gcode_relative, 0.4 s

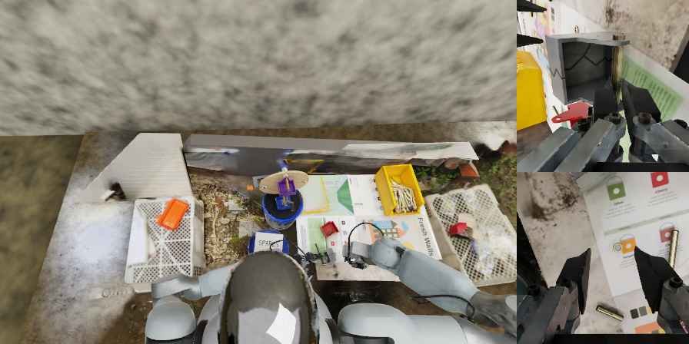R 248 -358 59, 11 11 -99, 96 -26 8, 36. L 259 -244 28, 21 -79 -57, -14 55 -82, 8. Camera 59 8 1267, 44 1 -90, -1 -100 -2

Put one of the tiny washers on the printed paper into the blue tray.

T1 G91 G1 X4.2 Y-5.2 Z-7.3 A-3.4 B2.8 C4.8 S35.6
T2 G91 G1 X0.0 Y0.0 Z0.0 A0.0 B0.0 C0.0 S0.0
